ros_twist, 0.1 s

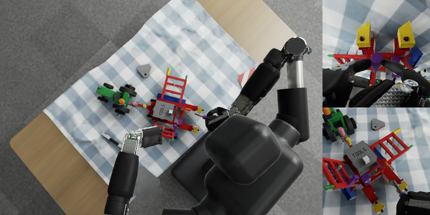R 198 -64 137, 54 20 -82, -46 88 -9, 14, tips 18 31 144, 0 72 137, -2 40 81, -17 39 79, -33 39 78. L 307 150 169, 2 -4 -100, -85 -52 1, 14, tips 4 33 145, 19 73 135, 14 40 79, 28 40 75, 44 41 72. Camera 292 112 1104, 7 -7 -99, -70 -72 0

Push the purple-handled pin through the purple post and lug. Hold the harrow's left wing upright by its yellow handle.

right_twist: {linear: {x: 0.004, y: 0.052, z: -0.022}, angular: {x: 0.08, y: -0.03, z: 0.17}}
right_gripper: {position: 0.000}
right_thumb: {thumb_x: 0.000, thumb_y: 0.000, thumb_z: 0.000}
right_index: {index_x: 0.000, index_y: 0.000, index_z: 0.000}
right_middle: {middle_x: 0.000, middle_y: 0.000, middle_z: 0.000}
right_ring: {ring_x: 0.000, ring_y: 0.000, ring_z: 0.000}
right_little: {little_x: 0.000, little_y: 0.000, little_z: 0.000}
left_twist: {linear: {x: 0.024, y: -0.035, z: 0.019}, angular: {x: 0.18, y: 0.14, z: -0.03}}
left_gripper: {position: 0.000}
left_thumb: {thumb_x: 0.000, thumb_y: 0.000, thumb_z: 0.000}
left_index: {index_x: 0.000, index_y: 0.000, index_z: 0.000}
left_middle: {middle_x: 0.000, middle_y: 0.000, middle_z: 0.000}
left_ring: {ring_x: 0.000, ring_y: 0.000, ring_z: 0.000}
left_little: {little_x: 0.000, little_y: 0.000, little_z: 0.000}
